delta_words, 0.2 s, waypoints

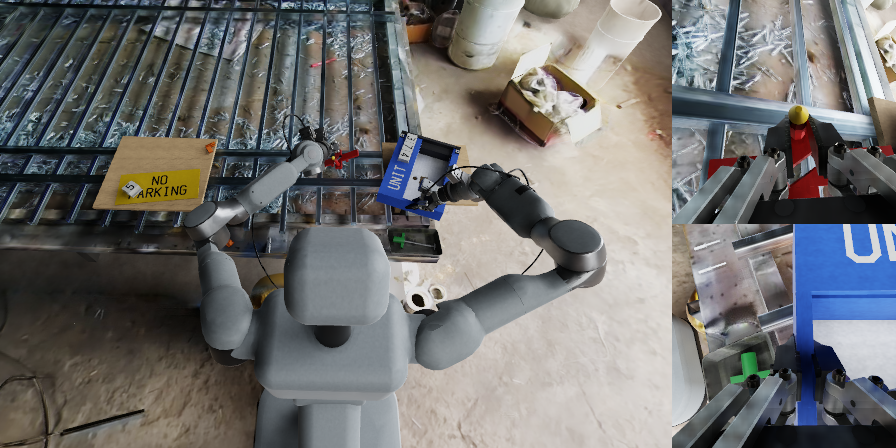R 279 1063 712, -58 79 21, 35 0 94, 10. L 24 1043 955, 30 66 68, 90 -44 3, 13. Camera 1206, 2 86 51, 100 -3 0

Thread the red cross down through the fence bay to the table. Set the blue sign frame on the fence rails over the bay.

R right 0 tipaway 0 close 10 L right 17 down 2 away 2 tipright 1 close 13
